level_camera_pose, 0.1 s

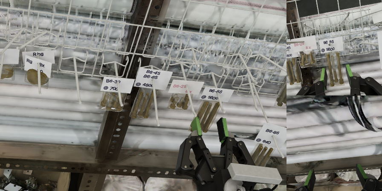R 643 775 712, -12 57 81, 99 2 14, 88. L 283 639 611, -15 -23 96, 99 2 16, 45. Camera 1454, 18 69 70, 97 -25 0
R661694428488557581599502514088 L571660403485477596599502516045

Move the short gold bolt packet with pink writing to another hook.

L569661397485478596599502516045
